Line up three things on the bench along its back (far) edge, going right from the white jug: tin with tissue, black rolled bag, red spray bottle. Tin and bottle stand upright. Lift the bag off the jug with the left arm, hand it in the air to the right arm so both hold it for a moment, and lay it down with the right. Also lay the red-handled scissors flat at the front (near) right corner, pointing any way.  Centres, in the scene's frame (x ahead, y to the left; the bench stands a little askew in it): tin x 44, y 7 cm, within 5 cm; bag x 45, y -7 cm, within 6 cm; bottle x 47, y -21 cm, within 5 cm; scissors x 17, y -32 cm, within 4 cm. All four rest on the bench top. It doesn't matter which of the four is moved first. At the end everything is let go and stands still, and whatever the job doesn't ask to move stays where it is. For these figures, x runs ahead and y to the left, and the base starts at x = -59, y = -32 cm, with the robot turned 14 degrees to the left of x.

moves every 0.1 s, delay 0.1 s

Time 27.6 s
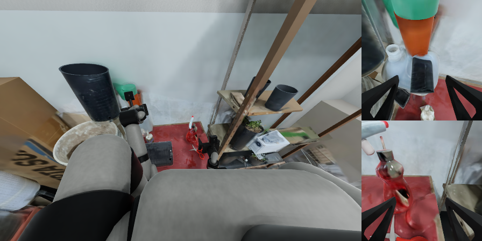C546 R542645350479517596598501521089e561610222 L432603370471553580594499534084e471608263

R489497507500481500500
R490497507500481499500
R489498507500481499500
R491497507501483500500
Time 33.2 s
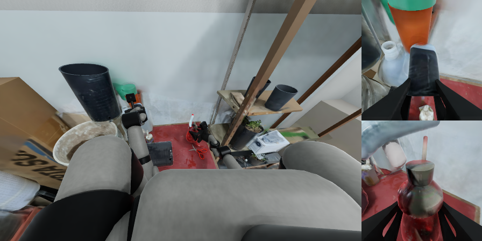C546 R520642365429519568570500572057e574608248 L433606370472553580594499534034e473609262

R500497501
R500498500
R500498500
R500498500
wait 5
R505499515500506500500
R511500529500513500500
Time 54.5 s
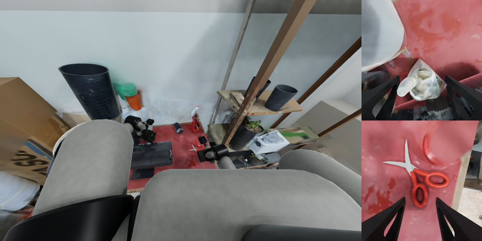C546 R538666327489592537595499531055e568610236 L445656353508596525595500469081e426582268

R498501497
R498501497 L498498501
R498501497
R498500498
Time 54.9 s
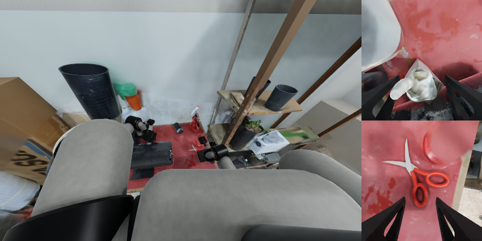C546 R538666327489592537595499531055e568610236 L445656353509596525595499469081e426582268

R499500498
R500500498
hold
hold
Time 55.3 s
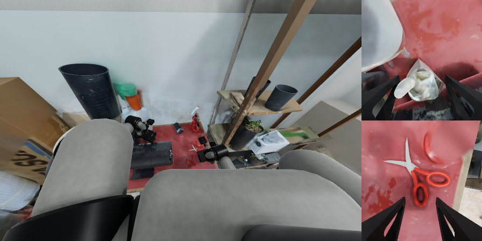C546 R538666327488592536595500531055e568610236 L445656353509596525595499470081e426581268

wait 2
R500502500
R500505500
R501505500
R500504501
R500505502
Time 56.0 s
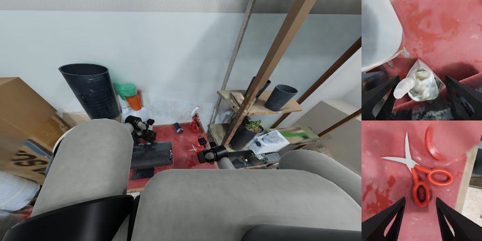C546 R538668326488593535595500531055e568610236 L445656353509596525595499470081e426581268

R501505502
R501504502
R501504503
R502504503
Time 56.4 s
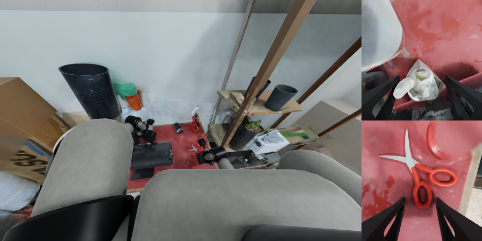C546 R537671325488593535595500532055e568610236 L445656353509596525595499470081e426581268

R502504503
R500500500500500500500 L500500500
R500500500
hold
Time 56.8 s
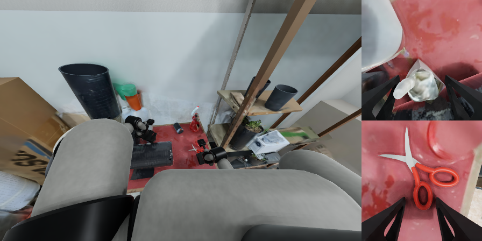C546 R537672325488593535595501532055e568610236 L445656353509596525595499470081e426581268

R501500502
R500500501
R501499501
R501499501501500500494 L500499500500500500494
R500499501501500500494 L500499500500500500494
R500499502501500500488 L500499500500500500488
R500499502500500500488 L500499500500500500488
R501499502500500500488 L500499500500500500488
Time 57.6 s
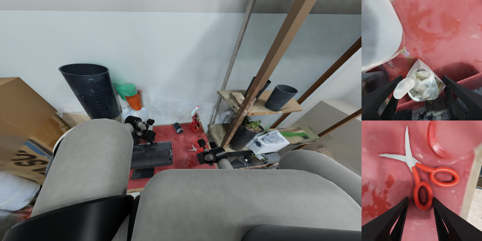C546 R537672325488593535595500532039e568610236 L445656353509596525595499470066e426581268

R500499501500500500488 L500499500500500500488
R499499500500500500488 L500499500500500500494
R500499500500500500488 L500499500500500500494
R501499501500500500494 L500499500500500500494
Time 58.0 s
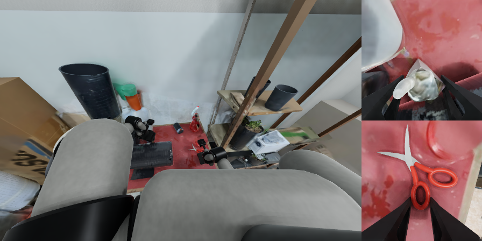C546 R537672325488593535595500532033e568610236 L445656353509596525595499470065e426581268

R500499501500500500494 L500499500500500500504
R509487493500500500494 L500489500502500499500
R520475486500500500504 L500479500504500499500
R518479491 L498483501503500500500
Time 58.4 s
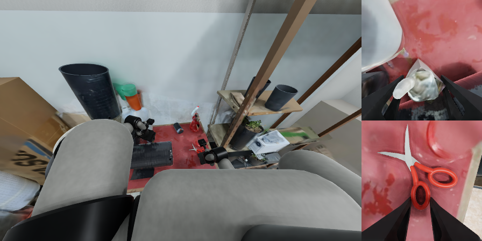C546 R540667323487593535595501532033e569610235 L446652354510595528595499469065e425581268

R507494496 L497496499
R499500498 L499501497
L499501497
L499501498
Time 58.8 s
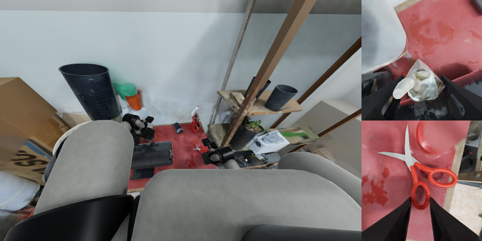C546 R543666323489593536595500531033e572609232 L445650354510595529595500469065e424581267

R499498499 L499501498
hold
hold
hold
hold
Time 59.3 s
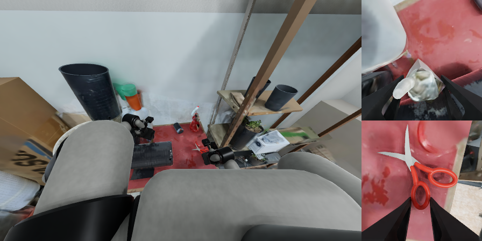C546 R543666322488593535595500531033e574608232 L445650354509595529595500469065e425580267

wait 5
R504499498500495500500 L514499505500504500500
R508500495500490500500 L528498511500508500500
R512501494500488500500 L536495516501509499500
R513497498502487499500 L535490525503510499500
R514497498502486499500 L533492527502512500500
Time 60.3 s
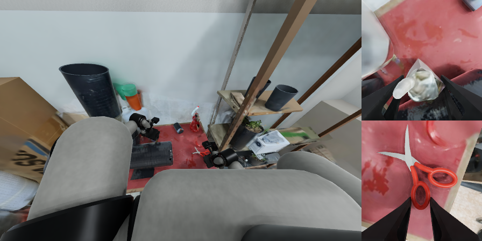C546 R544667318483593532590502544033e581605232 L455652355512596525592499460065e427580272

R514498498501488499500 L531492525502511499500
R516498497501487499500e540474510 L523489534504514498500
R517497496502484500500e545467512 L515491541503517499500
R521497496502482498500 L505491545503518500500
